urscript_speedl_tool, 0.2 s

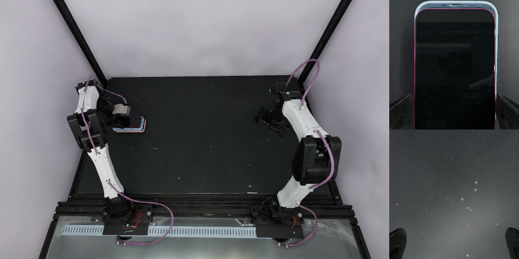R 301 815 498, 0 99 16, 81 10 -58, 93. L -384 881 592, 40 92 -1, -2 0 -100, 71. Camera 940, -3 86 52, 100 3 0

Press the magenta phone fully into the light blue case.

speedl(in_tool([0.000, 0.000, 0.000, 0.00, 0.00, 0.00]), a=5) # right
rq_move(1) # right
speedl(in_tool([0.002, -0.002, 0.002, 0.00, 0.00, 0.00]), a=5) # left
rq_move(173) # left
